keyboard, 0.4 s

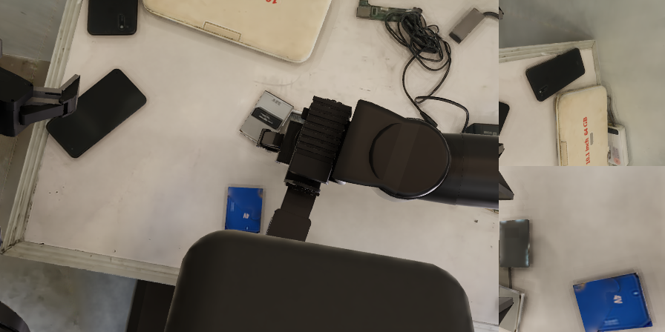R 106 817 177, 3 99 16, -95 -2 32, 91. L -241 723 281, 36 58 73, 90 -2 -43, 107. Camera 853, 3 98 19, 100 -3 0

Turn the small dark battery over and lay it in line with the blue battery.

R> d3 f12 w4
